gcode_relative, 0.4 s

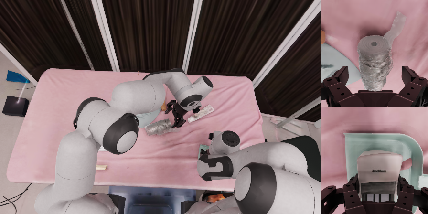R 281 -290 37, 0 0 -100, -14 -99 0, 51. L 462 -62 91, -22 45 -86, -91 -43 0, 81. Camera 25 -26 1077, 46 2 -89, 7 -100 2

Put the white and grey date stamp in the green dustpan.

T1 G91 G1 X-0.3 Y0.8 Z3.4 A0.1 B-0.2 C-0.1 S76.3
T2 G91 G1 X-9.6 Y24.0 Z-44.2 A-0.2 B-0.2 C-1.4 S81.0
